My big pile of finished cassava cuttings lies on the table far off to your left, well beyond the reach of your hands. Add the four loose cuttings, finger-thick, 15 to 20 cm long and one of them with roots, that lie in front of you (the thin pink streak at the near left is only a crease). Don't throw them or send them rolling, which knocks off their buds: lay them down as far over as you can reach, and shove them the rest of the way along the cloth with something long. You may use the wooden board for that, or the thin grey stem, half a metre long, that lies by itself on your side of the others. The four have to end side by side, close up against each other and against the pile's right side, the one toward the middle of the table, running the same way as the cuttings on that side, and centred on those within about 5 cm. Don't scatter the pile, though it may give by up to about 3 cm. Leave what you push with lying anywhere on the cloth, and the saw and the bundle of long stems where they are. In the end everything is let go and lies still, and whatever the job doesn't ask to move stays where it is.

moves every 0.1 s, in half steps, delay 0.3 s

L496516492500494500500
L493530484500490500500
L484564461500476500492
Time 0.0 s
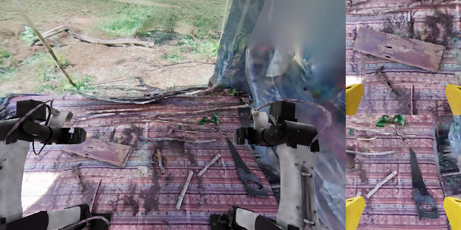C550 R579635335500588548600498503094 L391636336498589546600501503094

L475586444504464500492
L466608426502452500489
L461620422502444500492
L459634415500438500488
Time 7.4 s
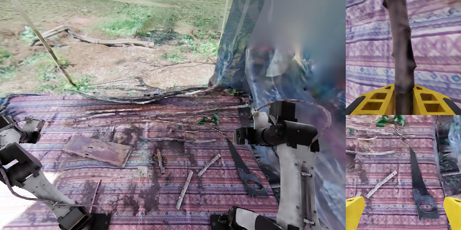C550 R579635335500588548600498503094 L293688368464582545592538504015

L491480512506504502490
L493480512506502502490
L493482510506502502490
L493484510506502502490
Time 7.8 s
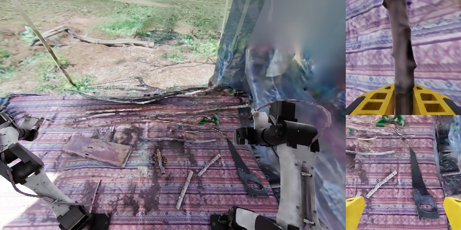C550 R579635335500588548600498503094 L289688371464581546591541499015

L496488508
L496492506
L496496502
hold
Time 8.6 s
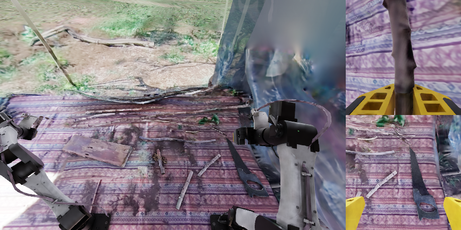C550 R579635335500588548600498503094 L288685372464580548591542499015

L490514507
L479530511502504504490
L455570521502508508490
L438604526497512510490
L449610521496510506490
L467600510496510504490
L486560507498506504490
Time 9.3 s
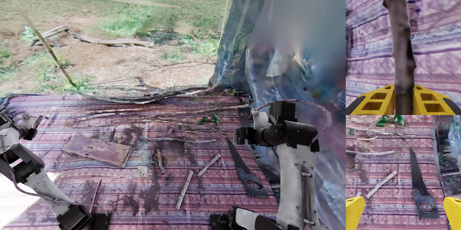C550 R579635335500588548600498503094 L282691376461577551589546498015

L489524509502504504490
L496502508
L498500504
hold
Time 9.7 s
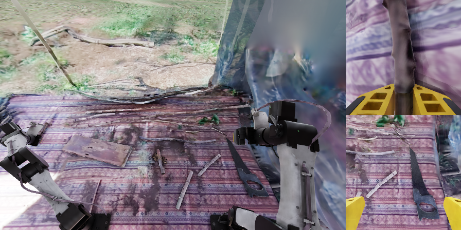C550 R579635335500588548600498503094 L277709377463578550588546494015

L502504500
L502504500
L502504500
L502504500
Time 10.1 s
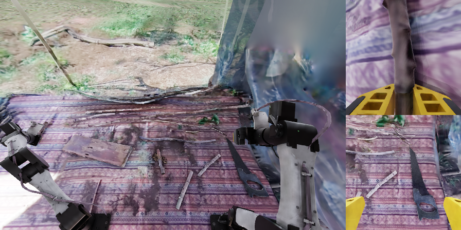C550 R579635335500588548600498503094 L276709378462577551588547494015

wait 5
L502500500500502500525
L502498500500502500525
L502482492500500500519
L511474483
L518450471
L522424461
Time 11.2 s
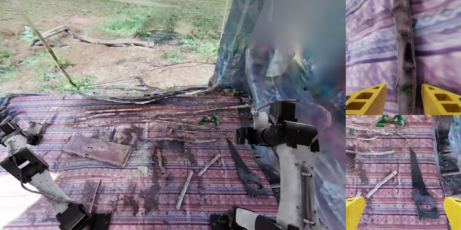C550 R579635335500588548600498503094 L275708378461576553587549494039

L546406465500498498500
L568390476504498500500
L605378488508496500500
L632376496510492497500
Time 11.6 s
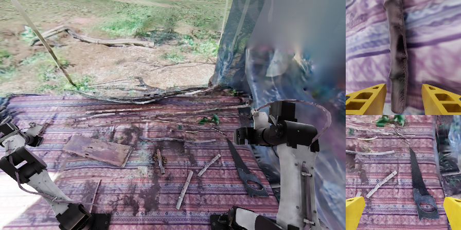C550 R579635335500588548600498503094 L279707374464579550589545493039

L664396502510492493500
L676418498510488493500
L677448484509484490500
L674470476507482488500
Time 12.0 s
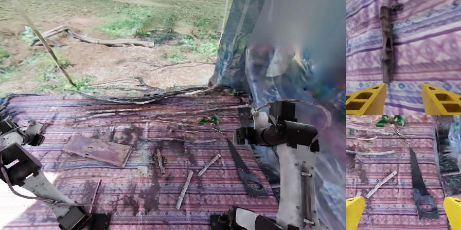C550 R579635335500588548600498503094 L294694370466579552590543494039

L672482472507480488500
L670484470507480488500
L670484470507478488500
L666482470509478488500
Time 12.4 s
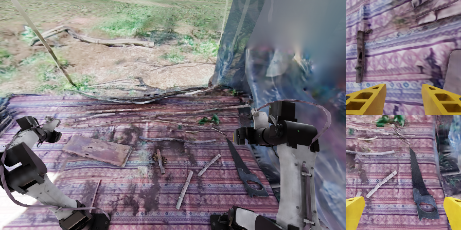C550 R579635335500588548600498503094 L325688371470578555592538496039

L664484470509476490500
L660488467509476490500
L656490467509474490500
L652492467509472490500
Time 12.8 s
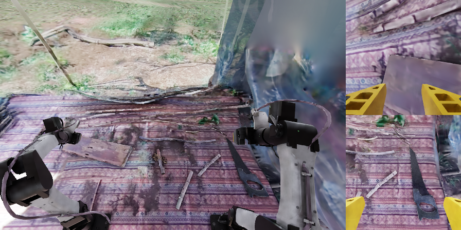C550 R579635335500588548600498503094 L356687368475579556595532498039

L650492465509470488500
L649494459509470488500
L645494452511468491500
L641494450513468491500
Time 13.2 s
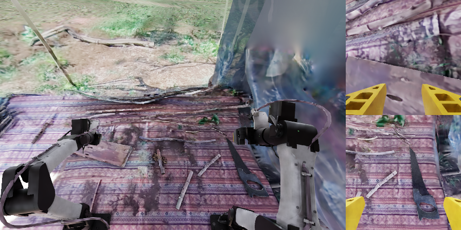C550 R579635335500588548600498503094 L386687367479579557597526500039

L634492444513466491500
L630492442515466489500
L630488442517466489508
L634482444519466487508
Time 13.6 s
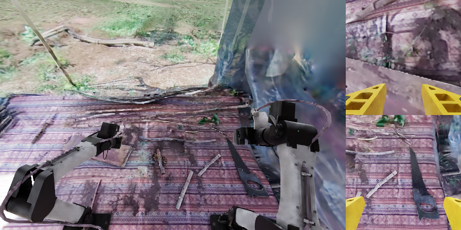C550 R579635335500588548600498503094 L417688360482580557598520503039

L632480438521468487508
L630480436523468485505
L628480431525468483507
L630480430525468481505
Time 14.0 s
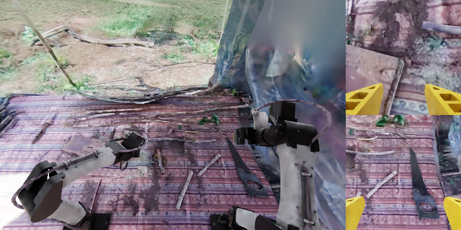C550 R579635335500588548600498503094 L443690348482581556598517508048

L624480433525470481507
L620480437525472481505
L587480457523476483500
L560480475521480485500
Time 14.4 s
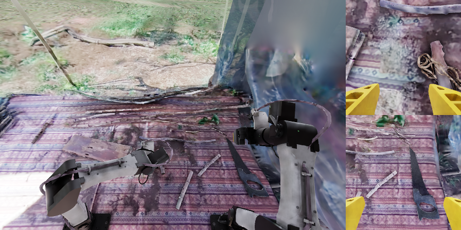C550 R579635335500588548600498503094 L468691334482580557598512514057

L522478493519484491500
L506478504516488495500
L496480506514492499500
L496482506514494501500
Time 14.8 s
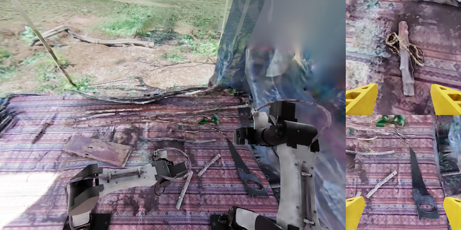C550 R579635335500588548600498503094 L484691325483579559597505522060

L496484506514496503500
L496484506514496503500
L498486506510498503500
L498488504508498500500
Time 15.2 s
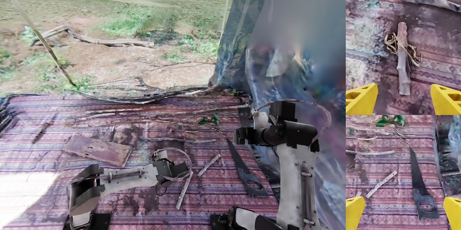C550 R579635335500588548600498503094 L484690325483578560597502525060

L498494504
hold
hold
hold
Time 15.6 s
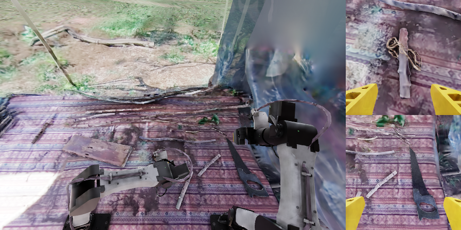C550 R579635335500588548600498503094 L484689326481575563596501527060

hold
L498518500
L498536502498498502500
L496572506498496502492
L489608509496494506492
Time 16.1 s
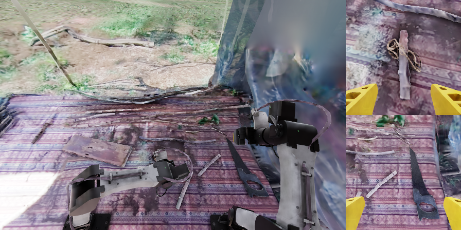C550 R579635335500588548600498503094 L484688326481574564596501527060

L482608507495494510495
L480588503496494508500
L482560501498496504500
L484546503
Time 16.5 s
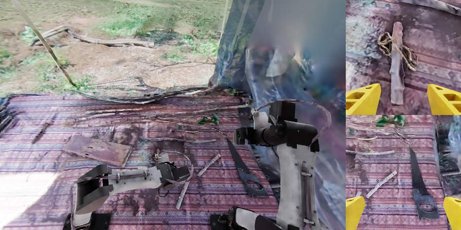C550 R579635335500588548600498503094 L486698327482574564596499528053

L482534501498496504500
L482526501496498506500
L484520501498498504500
L484516501
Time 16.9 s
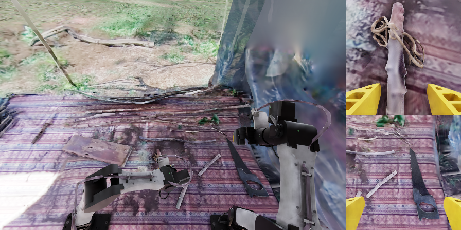C550 R579635335500588548600498503094 L486706327481574564596500528052

L484516501
L484516501498498504500
L486514503
L490510503
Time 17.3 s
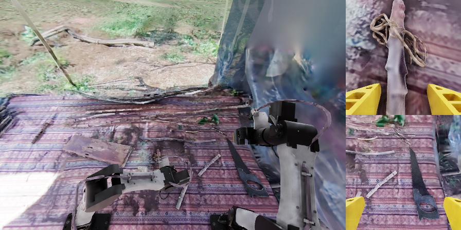C550 R579635335500588548600498503094 L486707327481574564596500529052

L490508503
L490508501
L492508500
L494508498
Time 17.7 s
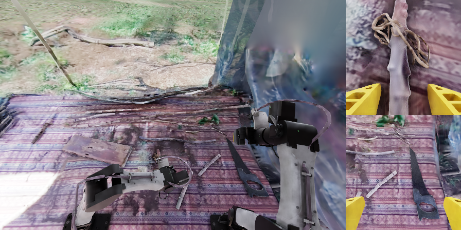C550 R579635335500588548600498503094 L485708327480574564596500529052

L496508496
L496508496
L496508496496500502460
L496508496496500502460
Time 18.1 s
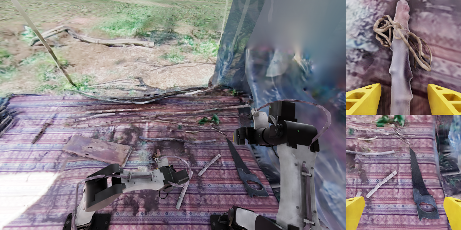C550 R579635335500588548600498503094 L485708328480574565596500530052

L498508494496500502469
L500508494496502502483
L500508494496502502484
L500508494496502502484
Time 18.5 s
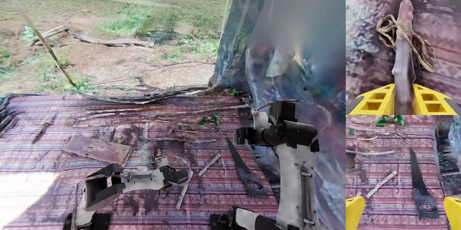C550 R579635335500588548600498503094 L484708328480573565595500530017

L500490494
L500474494
L498434496
L504394502
L497378522503502488490
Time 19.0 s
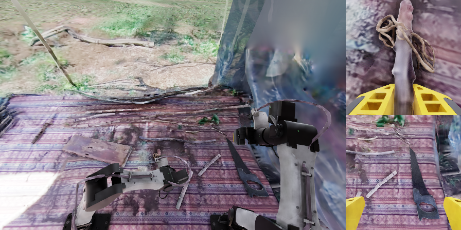C550 R579635335500588548600498503094 L484708328478574564595502530017

L493368544511504481490
L454386569513508485490
L411414579512512495490
L375440585510516505490
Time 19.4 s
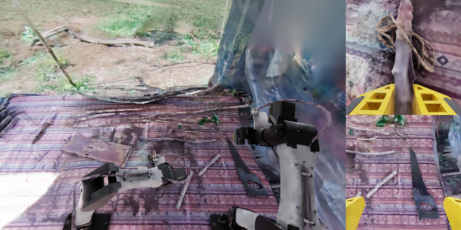C550 R579635335500588548600498503094 L478703327472577558595512530017

L365448586509520511490
L363446584507524514490
L363446582507526516490
L361448574507526516490
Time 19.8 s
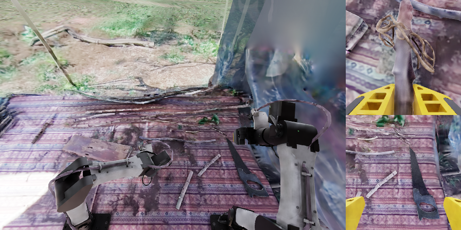C550 R579635335500588548600498503094 L460697339475577559595507531017

L362450568507528518490
L360452562507528518490
L358452558507528518490
L357452550507530518490
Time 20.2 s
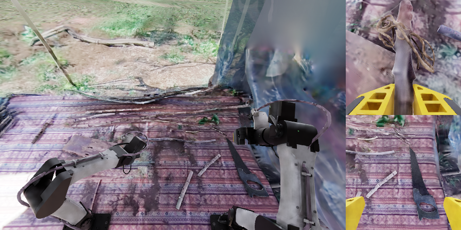C550 R579635335500588548600498503094 L434696351474576559596512527017

L357452546507530518490
L357452542507530518490
L357450540509532519490
L358450538509532519490
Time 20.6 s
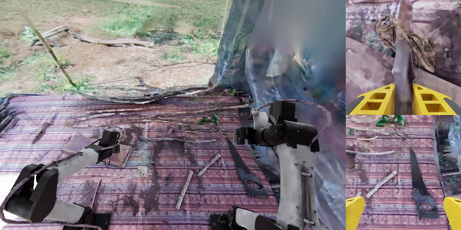C550 R579635335500588548600498503094 L406695359472576559596518522017

L357454540509532519490
L357454548511532519490
L352440559515532521490
L348432563517532523490
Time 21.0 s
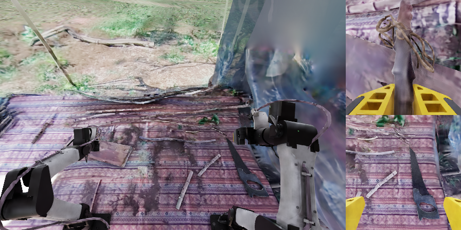C550 R579635335500588548600498503094 L377696360472577558596523516017

L344430563517530523490
L340434561517530525490
L338436557515528525490
L338436555515528525490
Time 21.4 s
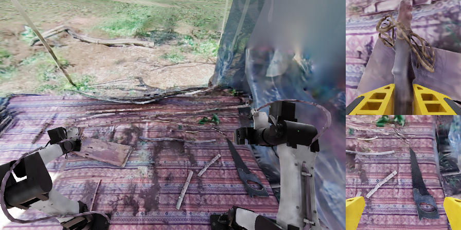C550 R579635335500588548600498503094 L350697363474577558596526509017

L337432554514526527490
L337442554514524527490
L339452553514522527490
L355484550513520523490
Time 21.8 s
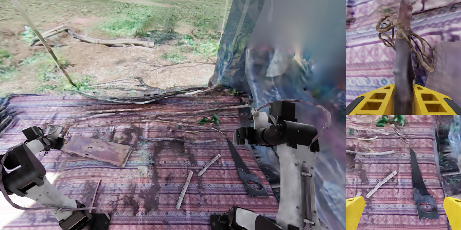C550 R579635335500588548600498503094 L326698367475576560596529502017

L369510544513516521490
L410514539511512517490
L442510533511510515490
L466486532511510515490
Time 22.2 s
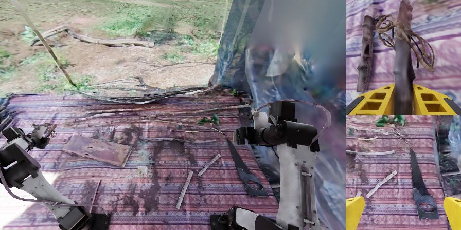C550 R579635335500588548600498503094 L296702371475573563594535496017

L476492527507506514490
L485492521503504512490
L489492515502502508490
L489492513502502508490
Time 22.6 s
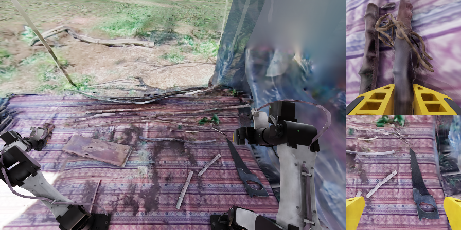C550 R579635335500588548600498503094 L288709374476571567593537494017

L489492513502500508490
L489492513502500508490
L489494513500500508490
L491492512500500506490
L494494506
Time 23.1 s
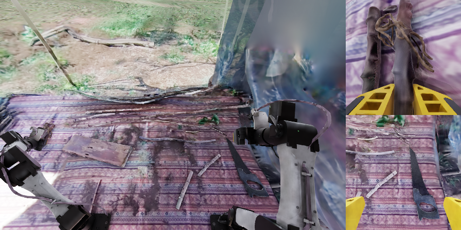C550 R579635335500588548600498503094 L287709374476569568592538494017

L496494502
L496494502
L496494502
L496488502500500502524
